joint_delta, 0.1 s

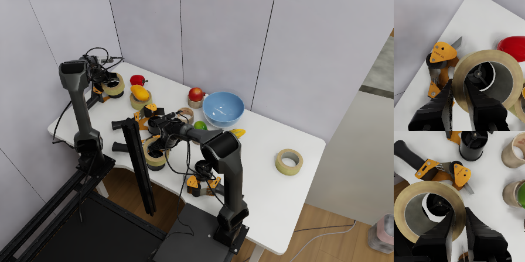R joints 68 103 -64 -10 33 17, 172 66 123, 21 35 -91, 85 -52 0, 19. L joints 36 110 -71 -5 29 4, 370 565 97, 36 23 -90, 57 -82 2, 19. Camera -435 -399 1144, 56 30 -77, 48 -88 1

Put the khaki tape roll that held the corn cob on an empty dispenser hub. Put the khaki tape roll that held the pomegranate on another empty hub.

R500500500500500500481 L500524489500501505481
